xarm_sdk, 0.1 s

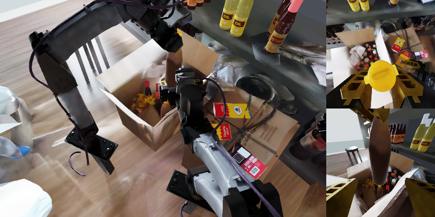R 265 -34 569, 83 53 -16, 54 -84 0, 93. L 329 12 673, 52 -36 -77, -56 -83 1, 29. Camera -202 -189 1094, 53 24 -82, 42 -91 0
right.set_servo_cartesian([264.9, -33.9, 568.7, -179.1, -80.9, 31.9])
right.set_gripper_position(850)
left.set_servo_cartesian([329.5, 12.2, 673.1, 179.5, -39.6, -33.9])
left.set_gripper_position(268)

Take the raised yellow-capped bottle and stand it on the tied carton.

right.set_servo_cartesian([264.9, -31.9, 574.8, -181.2, -83.0, 34.5])
left.set_servo_cartesian([334.6, 12.8, 689.9, 180.3, -43.2, -33.8])
left.set_gripper_position(0)
